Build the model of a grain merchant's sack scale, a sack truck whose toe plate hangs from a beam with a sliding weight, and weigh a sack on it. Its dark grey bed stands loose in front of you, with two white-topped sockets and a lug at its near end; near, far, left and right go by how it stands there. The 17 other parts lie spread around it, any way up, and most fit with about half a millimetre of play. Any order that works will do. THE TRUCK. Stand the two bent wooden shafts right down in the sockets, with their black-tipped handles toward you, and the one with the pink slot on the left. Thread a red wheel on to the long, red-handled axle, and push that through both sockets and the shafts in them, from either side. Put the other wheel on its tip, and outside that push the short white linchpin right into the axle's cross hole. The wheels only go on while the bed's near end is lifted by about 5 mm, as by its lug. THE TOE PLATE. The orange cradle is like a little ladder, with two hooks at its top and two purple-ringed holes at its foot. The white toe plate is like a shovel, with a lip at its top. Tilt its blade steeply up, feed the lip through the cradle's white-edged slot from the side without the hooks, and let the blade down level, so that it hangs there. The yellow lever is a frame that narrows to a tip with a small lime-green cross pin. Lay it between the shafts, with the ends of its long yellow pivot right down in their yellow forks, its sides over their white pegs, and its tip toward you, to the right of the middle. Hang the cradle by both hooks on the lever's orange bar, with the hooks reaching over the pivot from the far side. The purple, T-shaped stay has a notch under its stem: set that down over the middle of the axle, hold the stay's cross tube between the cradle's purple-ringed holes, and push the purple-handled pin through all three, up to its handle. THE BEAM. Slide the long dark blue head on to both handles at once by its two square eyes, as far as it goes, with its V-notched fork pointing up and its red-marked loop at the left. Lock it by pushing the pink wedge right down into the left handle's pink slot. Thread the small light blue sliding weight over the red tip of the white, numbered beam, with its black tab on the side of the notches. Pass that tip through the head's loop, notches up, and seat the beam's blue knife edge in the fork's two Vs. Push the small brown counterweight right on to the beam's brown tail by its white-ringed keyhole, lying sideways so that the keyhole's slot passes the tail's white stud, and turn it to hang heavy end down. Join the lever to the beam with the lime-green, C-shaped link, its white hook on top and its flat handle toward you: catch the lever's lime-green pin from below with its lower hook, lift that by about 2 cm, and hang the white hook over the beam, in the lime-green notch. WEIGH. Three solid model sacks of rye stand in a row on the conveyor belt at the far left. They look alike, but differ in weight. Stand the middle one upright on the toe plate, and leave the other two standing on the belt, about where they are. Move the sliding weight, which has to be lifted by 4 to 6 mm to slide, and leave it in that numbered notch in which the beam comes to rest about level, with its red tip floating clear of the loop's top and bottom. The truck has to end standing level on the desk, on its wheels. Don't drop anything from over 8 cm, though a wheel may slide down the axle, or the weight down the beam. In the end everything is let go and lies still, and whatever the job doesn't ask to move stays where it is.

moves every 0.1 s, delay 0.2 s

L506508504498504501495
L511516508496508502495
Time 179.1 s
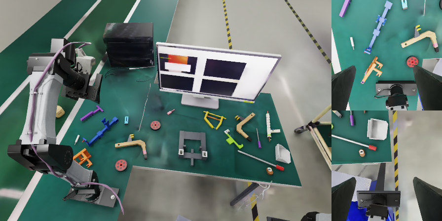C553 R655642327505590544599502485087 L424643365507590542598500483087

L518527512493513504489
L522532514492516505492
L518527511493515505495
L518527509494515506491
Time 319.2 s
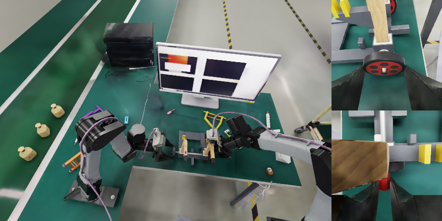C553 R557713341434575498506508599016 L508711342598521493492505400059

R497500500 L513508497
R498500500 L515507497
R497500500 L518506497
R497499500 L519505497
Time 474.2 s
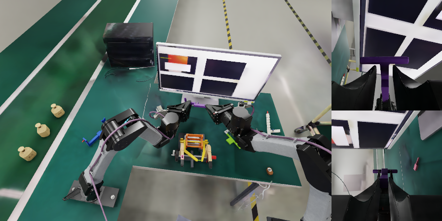C553 R552680389462516591523597492012 L532683395536500593477403509024

L495500494
L491501487
L487499482
L486494479
R503495503502502501490 L486483479
R504494504502503501490 L486473481
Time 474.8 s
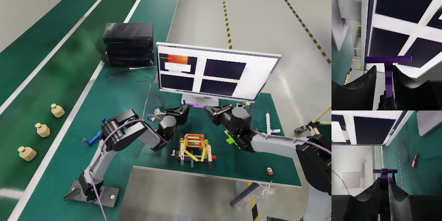C553 R550682388459518589524597492012 L528687390537502593479403510024

R503498503 L482453484503499496500
R502499502 L478445482504498495500
L478447482504498495500
L480455484503499496500
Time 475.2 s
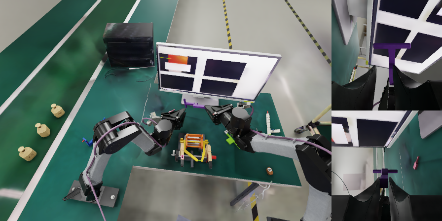C553 R551681389461516591523597493012 L523683383538504592482402512024

L487468491502499496500
L492476496503499496500
L496483499502499497500
L496485499502499497500
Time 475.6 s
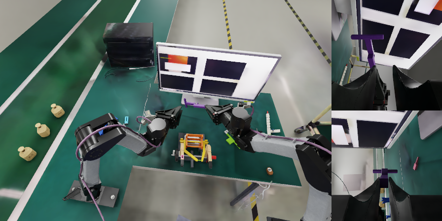C553 R551681389461516591523597493012 L519675380538503592480403511024

L497483499502499497500
L497483499502499496500
L497484499502499497500
L498490500
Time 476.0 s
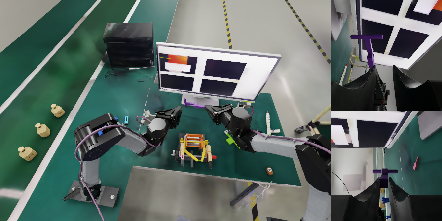C553 R551681389461516591523597493012 L518674379538502592480403510024

L499496500
hold
hold
hold
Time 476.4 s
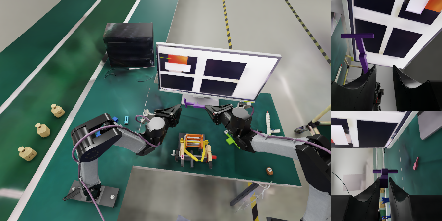C553 R551681389461516591523597493012 L518671379537500593478403509024

R491493491501498498490 L488497498500498501500
R482488482502496497490 L476494496499497503500
R475481474503494496490 L466492493499495505500
R469471467505492495490 L462491492500495505500
R469463465507492494490 L459494493500494506500
R480466475507495496490 L470499497500495505500
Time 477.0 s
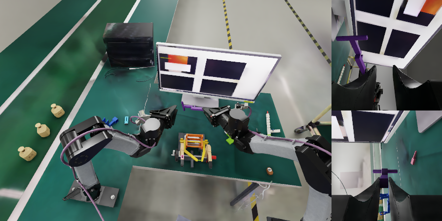C553 R547682385458519589526596491012 L511669376536503593481402510024

R483467475507496496490 L472501497500495505500
R483470472506495495490 L470506495499495507500
R478467465507494494490 L463506492499494507500
R482469472507495496490 L472502496500495505500
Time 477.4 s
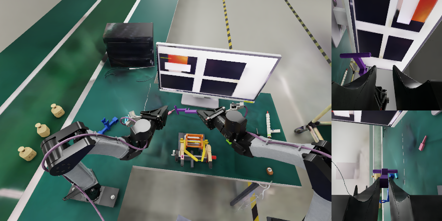C553 R539675376453520586532595496012 L500669373531505595486402510024

R484469471508495496490 L477504497500496505500
R485471469507495495490 L479508497499496505500
R481469463507493493490 L476509496499496506500
R485472470507494495490 L482506498500496504500
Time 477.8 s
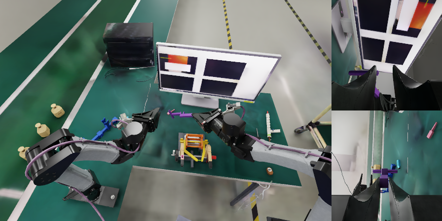C553 R532670367448519583536593501012 L492669370528506596489401510024

R487472470508494494490 L489505501500497503500
R488475466508494492490 L494505503499498503500
R484474458509492491490 L496504503
R487473467509493494490 L496503503
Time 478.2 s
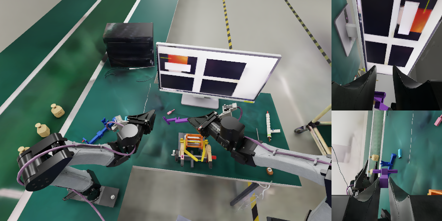C553 R527666358443521579543590507012 L488670369526507596491401510024

R489476468509493492490 L496503504
R490481465509493488490 L497503503
R489482463510492488490 L499503502
R488481460512490487490 L500503501
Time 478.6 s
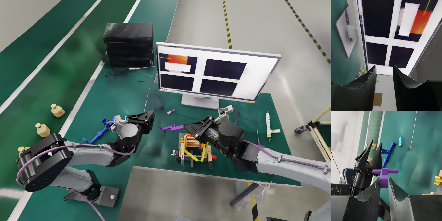C553 R521664347438525575551585514012 L487670370525507597492401509024

R490484460513489484490 L500503501
R491490459513488481490 L500503501
R492492460514487481490 L500502501
R495494465515487481490 L501502500
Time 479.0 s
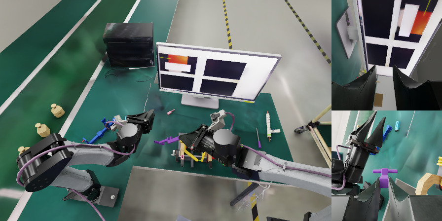C553 R517664336434530569561575525012 L487670370524507597492401509024

R497496468515487481490 L501502500
R498496469515487481490
R498495469515486481490
R499495469515485481490
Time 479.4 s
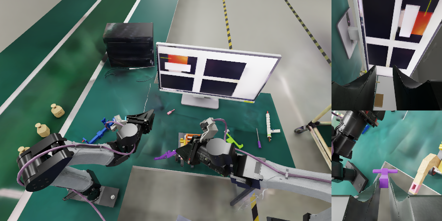C553 R514667324432541561572555542012 L487670370524508597493401510024

R500496470515485482490
R502498470516485482490
R503499470516484482490
R504499471516484482490
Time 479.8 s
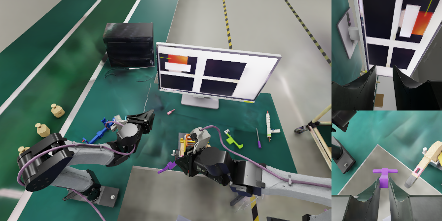C553 R513669316433549555574537556012 L487670370524508597493401510024

R504497473515483482490
R505497473515483483490
R504497474516483483490
R506499473516482483490
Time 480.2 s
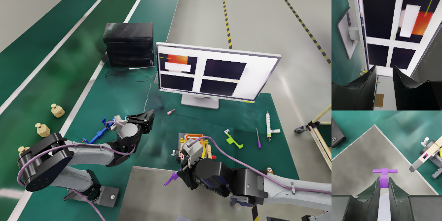C553 R514671306435558549567513573012 L487670370524508597493401510024

R506499474516482483490
R507500476515482483490
R507500477515482483490
R507502480515481483490
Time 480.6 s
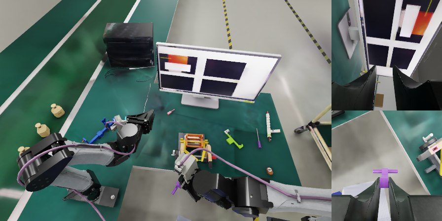C553 R516671297438565544553493585012 L487670370524508597493401510024

R507505481516481482490
R508508484516481482490
R507510485515481481490
R508512489515482481490
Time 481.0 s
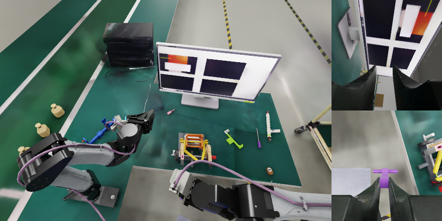C553 R519671291442571540533476591012 L487670370524508597493401510024

R507511491515482481490
R507512493515481481490
R506512494515481481490
R506513496515481480490
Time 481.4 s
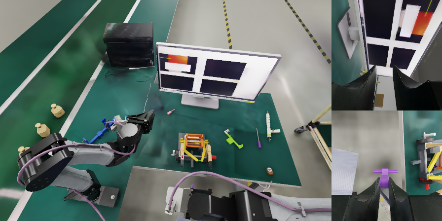C553 R521674287450577539511461592012 L487670370524508597493401510024

R506514497514481480490
R506514500514481480490
R506514501513480480490
R506514501513480479490
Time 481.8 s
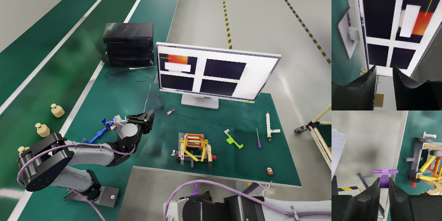C553 R523678287459582539490453588012 L487670370524508597493401510024

R505514501513480479490
R505514500512479479490
R505514501511479479490
R505513501511479479490
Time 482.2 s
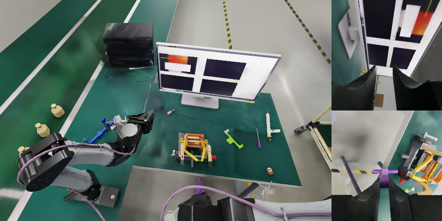C553 R526683287471587540462451578012 L487670370524508597493401510024

R504513501510479479490
R504513500510478479490
R504513501509478479490
R503513503509477478490
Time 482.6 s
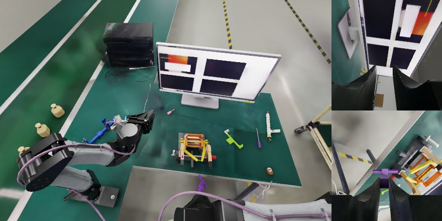C553 R528686288482589541439457566012 L487670370524508597493401510024

R503513504509477478490
R502515506509477478490
R502516508508477478490
R501517510508477478490
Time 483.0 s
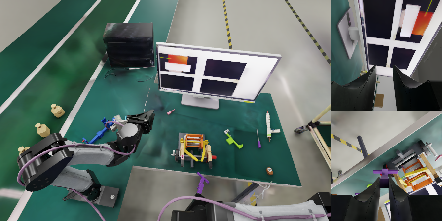C553 R529690289492590544420468551012 L487670370524508597493401510024

R501517512508477478490
R501519515509477478490
R501520519509477478490
R503523524510478477490
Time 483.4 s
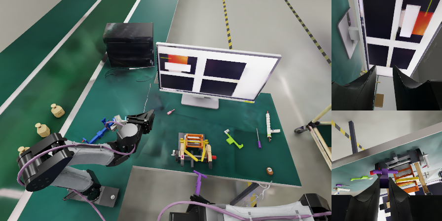C553 R528696291499588547407483531012 L487670370524508597493401510024

R505527527510478476490
R505529534511482482490
R505528540512487488490
R508519532510491490490
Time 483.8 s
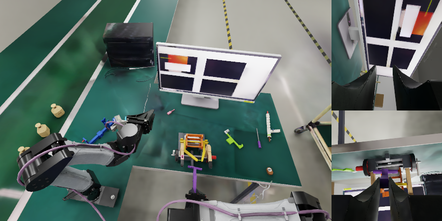C553 R527702298503585553401495513012 L487670370524508597493401510024

R511514529508494490490
R509512526506495492490
R508511521504496493490
R510511520503496492490
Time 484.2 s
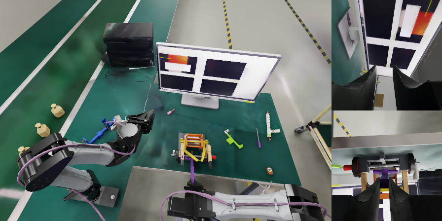C553 R527705309501581559400495509012 L487670370524508597493401510024

R509510517502496492490
R509511516502497492490
R509511511502497492490
R508511509502497493490
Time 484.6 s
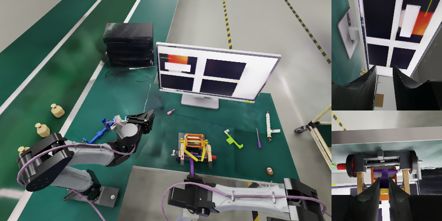C553 R528705315502580560400496508012 L487670370524508597493401510024

R507512508502497493490
R508512509502497493490
R509513509501498493490
R509513509501498493490
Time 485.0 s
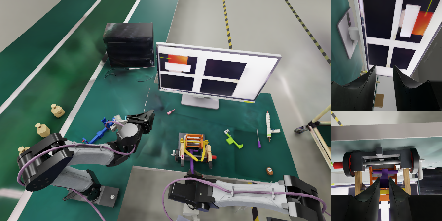C553 R528705318501580560400496508012 L487670370524508597493401510024

R509513509501498493490
R508513505501498493490
R508513502501497493490
R507513500501497493490
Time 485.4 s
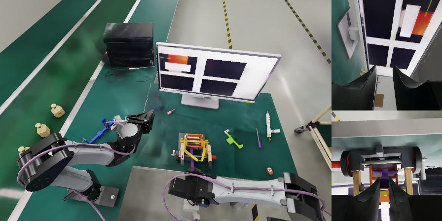C553 R528705321502580561400497508012 L487670370524508597493401510024

R507512499501498494490
R508512499501498493490
R508512499501498494490
R507511499501498494490
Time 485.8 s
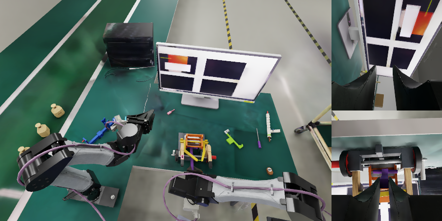C553 R528706321502579561400497507012 L487670370524508597493401510024

R505506500501499496490
R502502500
hold
hold
